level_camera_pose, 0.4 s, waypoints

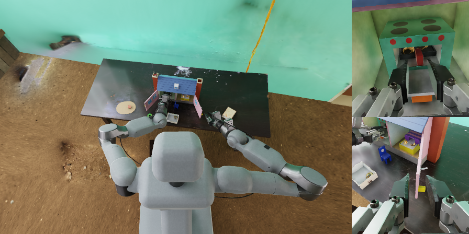R 206 1083 598, -38 50 78, 90 0 44, 23. L -56 1213 860, 15 25 95, 99 1 -16, 23. Camera 1274, 0 88 47, 100 -1 0
R552771400462550578590500544023 L486803465515525595599501484023

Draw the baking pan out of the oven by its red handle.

R552771400462550577590500544024 L487803469516526595599500484024
